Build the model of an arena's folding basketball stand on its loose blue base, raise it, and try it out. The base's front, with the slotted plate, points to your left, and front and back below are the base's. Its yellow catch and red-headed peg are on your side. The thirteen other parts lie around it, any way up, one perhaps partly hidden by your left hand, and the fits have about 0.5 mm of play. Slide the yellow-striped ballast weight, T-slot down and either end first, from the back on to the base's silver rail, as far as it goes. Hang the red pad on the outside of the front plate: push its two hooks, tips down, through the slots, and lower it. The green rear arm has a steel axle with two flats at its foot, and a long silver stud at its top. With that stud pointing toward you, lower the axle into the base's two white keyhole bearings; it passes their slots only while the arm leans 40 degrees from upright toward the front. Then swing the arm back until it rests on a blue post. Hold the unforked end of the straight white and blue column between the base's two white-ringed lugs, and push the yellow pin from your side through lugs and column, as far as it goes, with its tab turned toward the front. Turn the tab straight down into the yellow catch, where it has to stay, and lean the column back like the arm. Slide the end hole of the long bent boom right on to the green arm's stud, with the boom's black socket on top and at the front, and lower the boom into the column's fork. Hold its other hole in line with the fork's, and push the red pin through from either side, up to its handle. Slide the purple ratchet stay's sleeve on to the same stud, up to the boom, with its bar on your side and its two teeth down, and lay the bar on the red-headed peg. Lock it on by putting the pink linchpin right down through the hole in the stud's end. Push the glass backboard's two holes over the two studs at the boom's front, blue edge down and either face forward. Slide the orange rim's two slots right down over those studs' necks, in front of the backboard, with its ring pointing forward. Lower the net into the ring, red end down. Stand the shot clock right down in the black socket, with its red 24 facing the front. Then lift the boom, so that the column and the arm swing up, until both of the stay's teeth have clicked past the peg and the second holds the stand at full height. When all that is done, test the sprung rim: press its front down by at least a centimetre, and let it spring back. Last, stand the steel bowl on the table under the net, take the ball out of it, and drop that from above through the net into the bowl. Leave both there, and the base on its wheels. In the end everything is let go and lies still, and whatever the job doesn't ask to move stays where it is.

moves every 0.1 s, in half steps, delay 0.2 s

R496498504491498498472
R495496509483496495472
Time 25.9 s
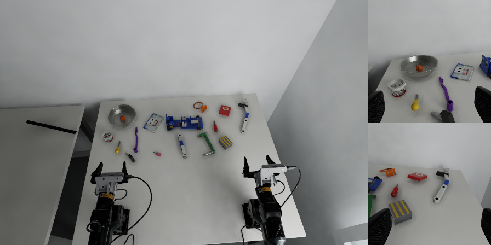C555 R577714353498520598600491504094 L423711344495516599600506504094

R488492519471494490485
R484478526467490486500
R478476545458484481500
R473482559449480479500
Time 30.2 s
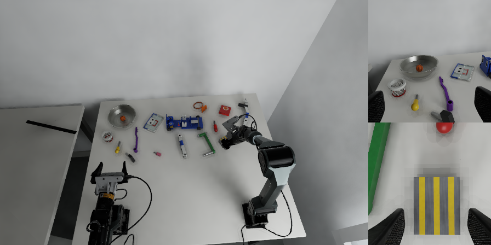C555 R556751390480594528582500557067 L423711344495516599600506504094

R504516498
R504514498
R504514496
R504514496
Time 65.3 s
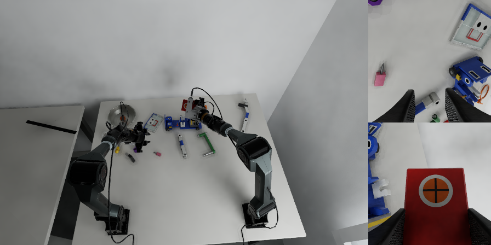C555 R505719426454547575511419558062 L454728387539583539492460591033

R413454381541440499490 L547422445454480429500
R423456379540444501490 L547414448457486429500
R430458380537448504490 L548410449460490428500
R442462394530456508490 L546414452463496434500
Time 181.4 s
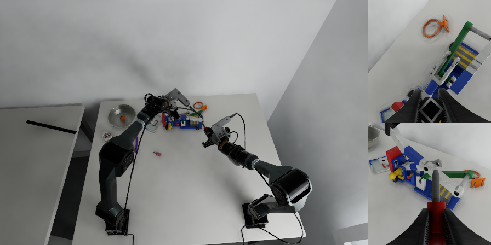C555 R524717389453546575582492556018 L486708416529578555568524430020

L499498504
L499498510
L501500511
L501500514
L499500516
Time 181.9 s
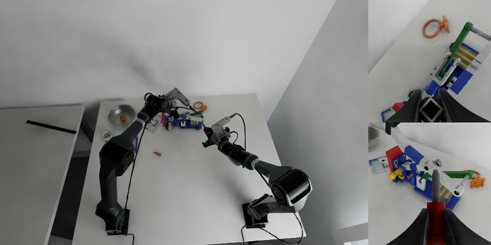C555 R524717389453546575582492556018 L486708417529578555567524430020

L499498513
L498498514
L499498516
L499498513
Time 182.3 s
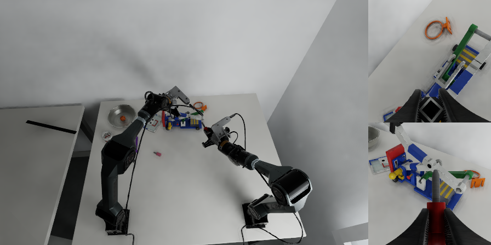C555 R524717389453546575582492556018 L486708420529579555567524430020

L499496513
L499496513
L499496513
L499496513
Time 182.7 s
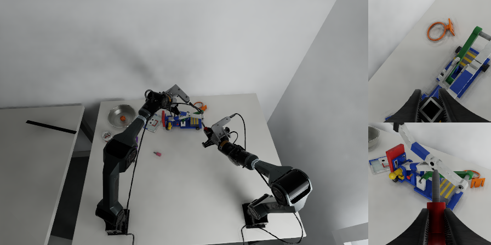C555 R524717389453546575582492556018 L486708422529579555567524430020

L499496513
L501496511
L499496513
L499496513
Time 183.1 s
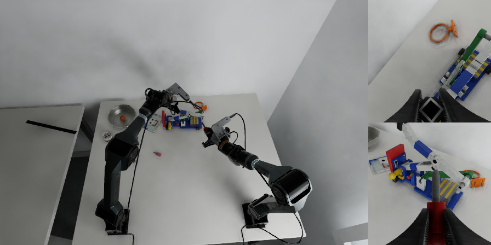C555 R524717389453546575582492556018 L486708425529579555567524430020

L499496510
L501496511
L499494513
L501494511
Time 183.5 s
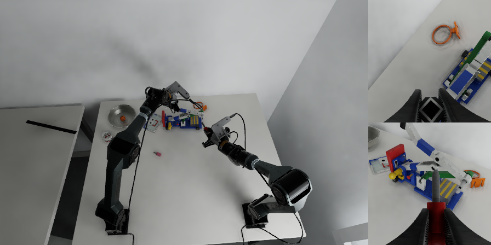C555 R524717389453546575582492556018 L486708427529579555567524430020

L500496506
L500496503
L499496501
L499496501
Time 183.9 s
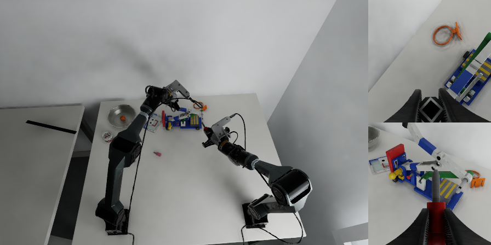C555 R524717389453546575582492556018 L486708429529579554567523429020

L499496501
L499496501
L499496501
L499496501
L499496501
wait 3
L490516499499498489490
L481534497500500476490
L484528497500500479490
L486530498502502477490
L488536495499502477490
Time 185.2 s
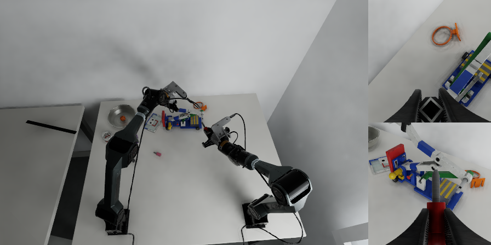C555 R524717389453546575582492556018 L484711428536576554569517430020

L488540495497500476490
L496536496495500482490
L498528496496502486490
L497518497499504489490
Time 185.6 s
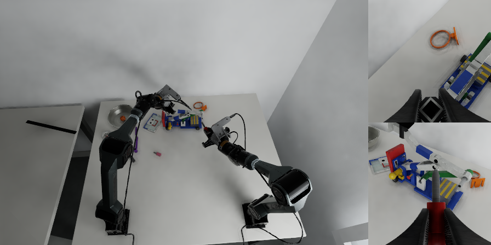C555 R524717389453546575582492556018 L482716428544571555571509430020

L497520494499504489490
L497518494498504487490
L498518493498504487490
L498518493498504487490
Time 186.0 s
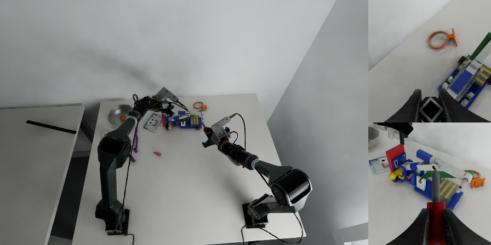C555 R524717389453546575582492556018 L481718428548568555572505430020

L498516493498504490490
L501510493498504493490
L504506493
L504504493
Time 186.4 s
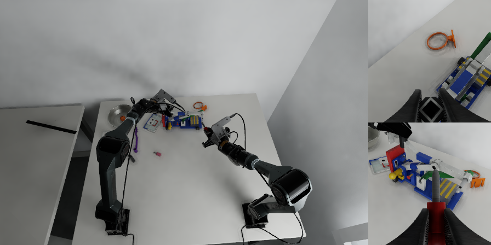C555 R524717389453546575582492556018 L481721428552565555572502430020

L504502493
L504502493
L504504493
L504502493
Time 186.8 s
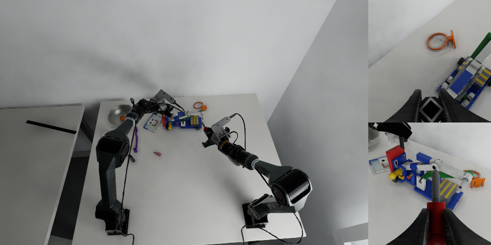C555 R524717389453546575582492556018 L481721428552565555572502430020

L504502493
L504502493
L504502493
L504502496
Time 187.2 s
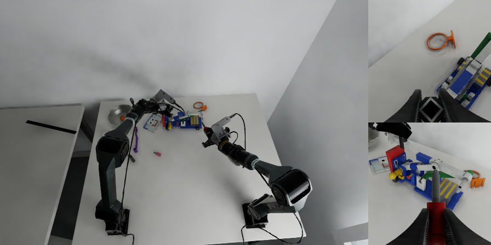C555 R524717389453546575582492556018 L480721428553565555571501430020

L504502496
L504500496
L504500496
L503502497
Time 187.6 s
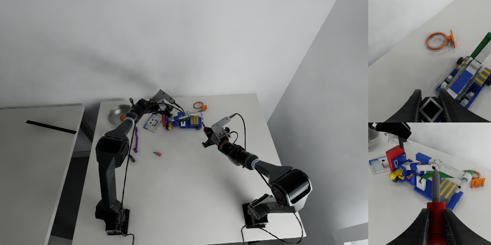C555 R524717389453546575582492556018 L480721428553565555571501430020

L504500498
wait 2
R498504511494504503490
R496506523489510506490
R491512537479518511490
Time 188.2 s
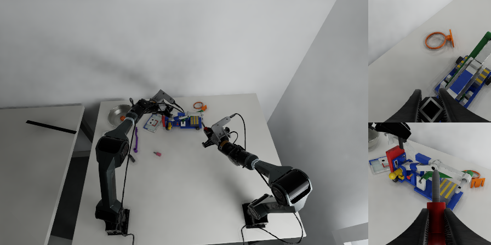C555 R524717389453546575582492556018 L480721428553565554571500430020

R488516546472524516490
R480526552461530522490
R472534552455534526490
R460538547449534530490
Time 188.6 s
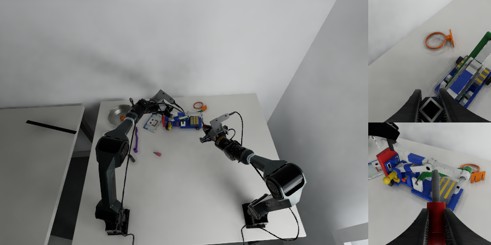C555 R522720396458553574589505546018 L480721428553565554571500430020

R451542539448534531490
R445540528451528531490
R443534519453524531490
R447526508460518526490
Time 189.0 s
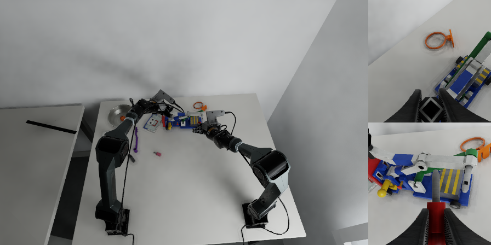C555 R516726403463564567593527526018 L480721428553565554571500430020

R449518503466512523490
R455508499473508518490
R459502501475506515490
R471494509482502511490
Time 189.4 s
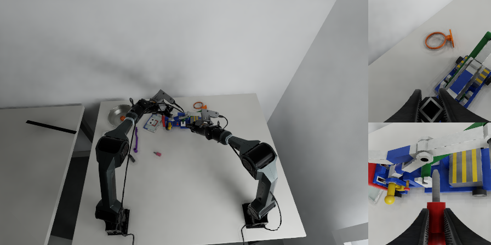C555 R507733406460572557590544507018 L480721428553565554571500430020

R481488515488500508490
R491484510493498505490
R502480504
R504478498
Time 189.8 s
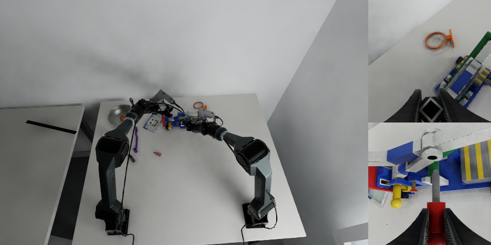C555 R502736408458574552587549500018 L480721428553565554571500430020

R504478496
R503476494
R503476494
R501478496
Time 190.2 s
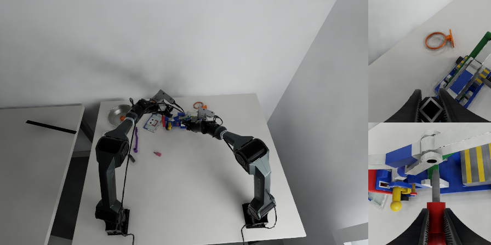C555 R502736409458575551587549500018 L480721428553565554571500430020

R501478499
R500482500
R500488500
R500496500
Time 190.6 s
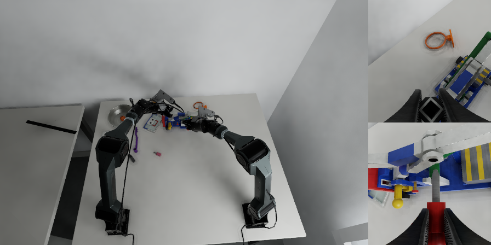C555 R502734408457575550587550500018 L480721428553565554571500430020

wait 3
R500500503
R502500507
R502500510501502499490
R502502510
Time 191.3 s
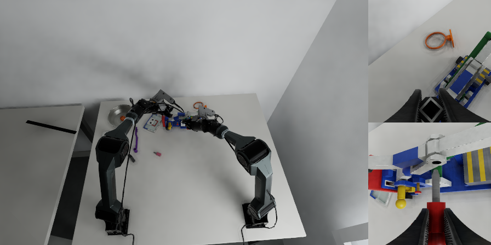C555 R502733409457575550587550500018 L480721428553565554571500430020

R502506507
R500508503
R501510501
R500512500
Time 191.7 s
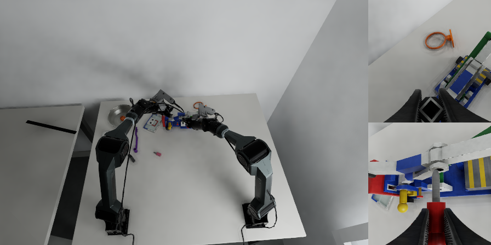C555 R502732410457574552587550501018 L480721428553565554571500430020

R500512500
R500510500
R500508500
R500504500
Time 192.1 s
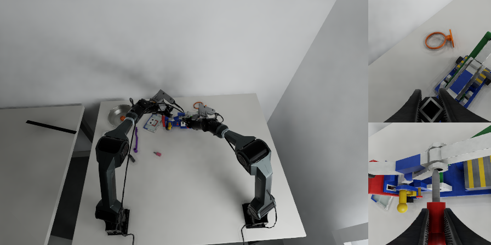C555 R502732410457574551587550500018 L480721428553565554571500430020

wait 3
R500502503
L503500500
R500500506
R500498508
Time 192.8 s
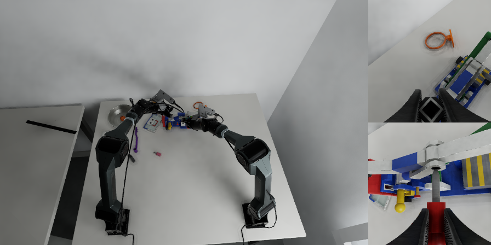C555 R502733410458575551587549500018 L480721428553565554571500430020

R501496511
R501498511
R502500510
R502500510
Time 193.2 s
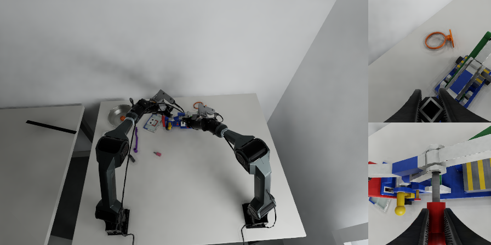C555 R502733412458575552587549500018 L480721427553565554571500429020

R500498506
hold
hold
hold
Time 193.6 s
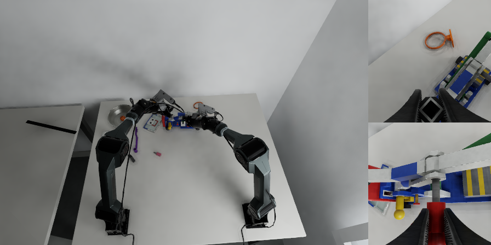C555 R502733413458575552587549500018 L480721427553565554571500429020

R500500506
R501498511
R501500511
R499500513
R501500514
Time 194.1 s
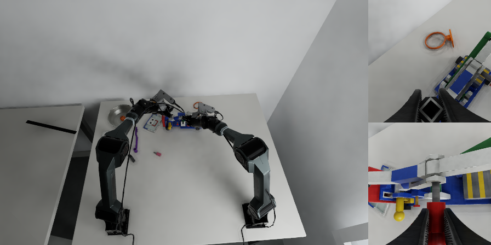C555 R502733414458575551587549500018 L480721427553565554571501429020

R501500511
R501500511
R499500513500502500490
R501500511
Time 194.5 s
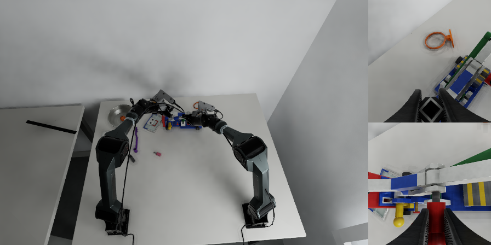C555 R502733416458575552587549500018 L481721427553565554571501429020

R501500511
R501500511
R502498510
R500500506
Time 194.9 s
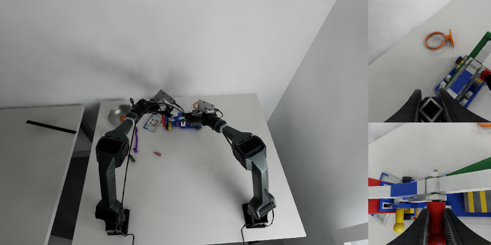C555 R502733419458574552587549500018 L480721428553565554571501430020

hold
hold
hold
hold
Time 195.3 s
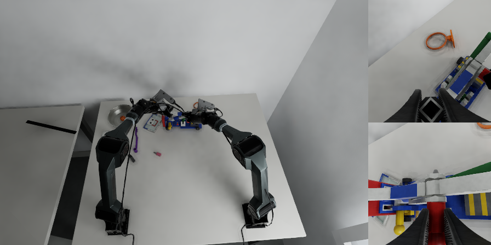C555 R502733419458575552587549500018 L480721428553565555571501430020

R500500500500500500520 L499502499500502500520
R500498500500500500520 L497500500500500500520
R500500500500500500516 L497500500500500500516
L496500502
R500496500 L494500503
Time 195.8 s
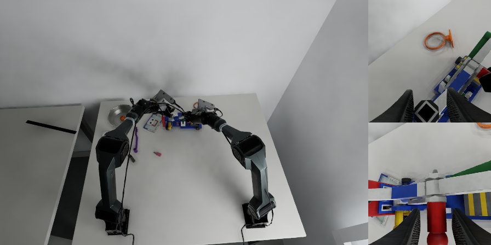C555 R502733419458575551587549499036 L481721427554565554571500429037

L494500503
L494500503
L494500503
L494500503
L496500502
L496500502
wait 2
R508482488 L487488491
R517468478 L476476479
R534448466504498498500 L456476465492492500500
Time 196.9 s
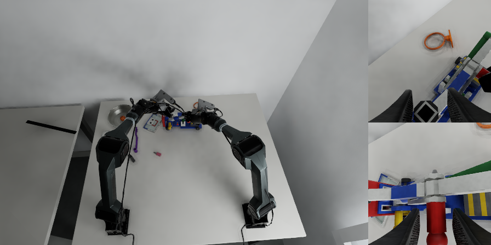C555 R502733419458575551587549499036 L481721427554565554571500429038

R547438457507496498500 L441482458483484501500
R557440455511494497500 L424506456469470504500
R557444457512492495500 L413528456459460506500
R549458461512494495500 L407552457451456510500
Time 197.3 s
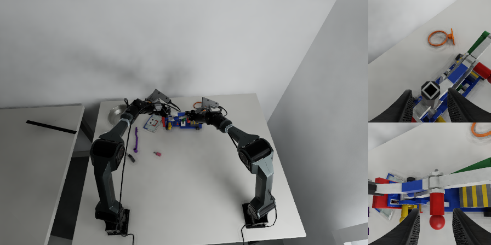C555 R509722414457572555587549504036 L473716422549568555576497435038

R542470465511494494500 L406566455447454511500
R535482470510496495500 L408578452444456514500
R530488476508496497500 L410584451441458517500
R519498488 L410588448442460520500
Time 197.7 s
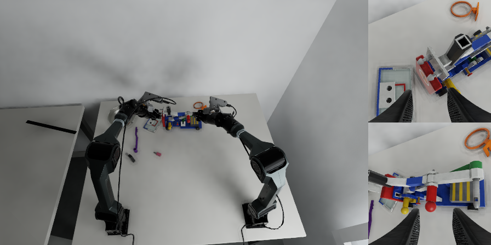C555 R515714409457569558588546510036 L461721416536581547588487454038

R510506495 L408592447440460521500
R503512500 L414586446443462524500
R503516500 L417576446447464525500
R503516500 L425562451454468524500
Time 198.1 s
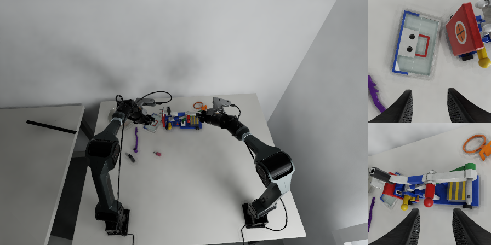C555 R518712407456567560588545514036 L446732408519595524597486482038

R501516501 L431552454460472523500
R501512501 L440548459467476522500
R501510501 L444546460468480520500
R500510500 L457550467475488515500
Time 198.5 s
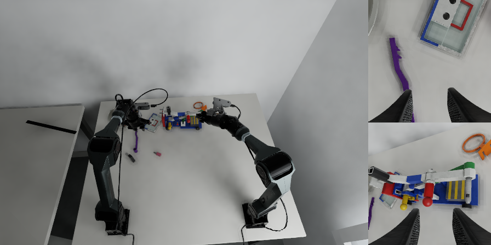C555 R518712407456567560588545514036 L438738403508599510600492499038

R500508500 L466554472479492514500
R500508500 L475546477484496512500
R500506500 L479538476485498511500
R500506500 L479530476486500509500
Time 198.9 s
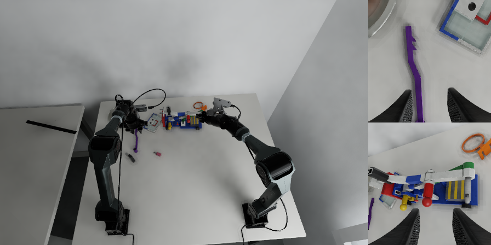C555 R518712407456567560588546513036 L435742402505600505600495505038

L479528478488500511500
L479526478488500511500
L481526480488500511500
L485522481488500508500
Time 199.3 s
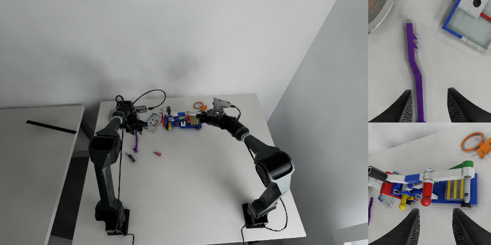C555 R518713407456568559588545513036 L435743401504600504600496505038

L489514485490500505500
L495506490494500503500
L498502493
L498500496
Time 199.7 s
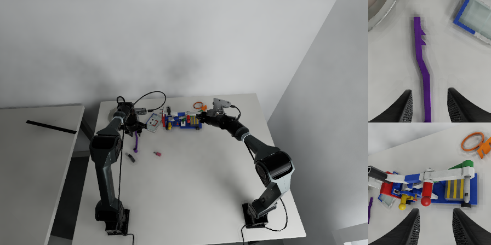C555 R518713407456568559588545513036 L433746400500600501600500505038

hold
hold
hold
hold
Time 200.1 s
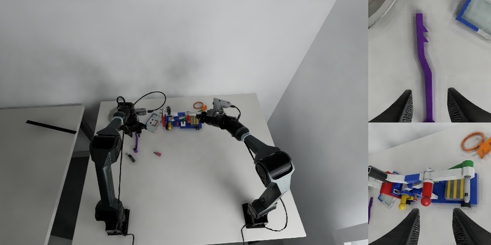C555 R518713407456568559588545513036 L432746399500600500600500506038

hold
L500510500500500500489
L500522500500500500489
L500532500500500500494
L500536503
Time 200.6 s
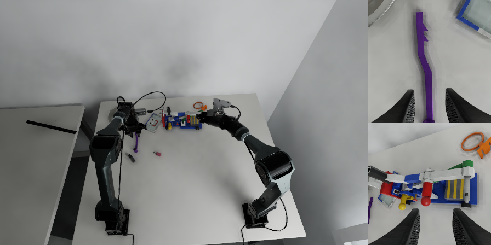C555 R518713407456568559588545513036 L432746399500600499600500506031

L500526506
L499520507
L499518507
L500520506
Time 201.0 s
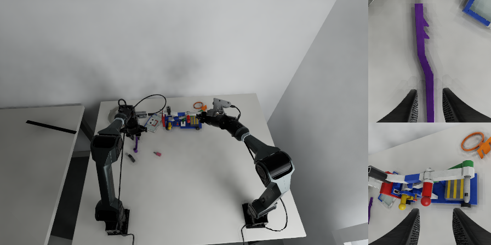C555 R518713407456568559588545513036 L432751398500600498600500506028

L502522507
L502522507
L502520507
L500516506
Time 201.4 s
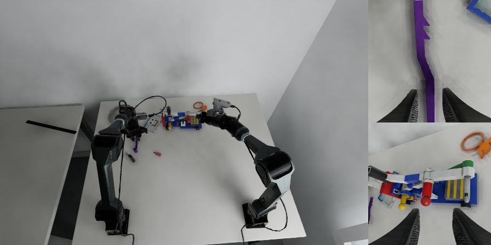C555 R518713407456568559588545513036 L432754398500600498600500506028

L500510506
L500504506
L500502506
L500502506
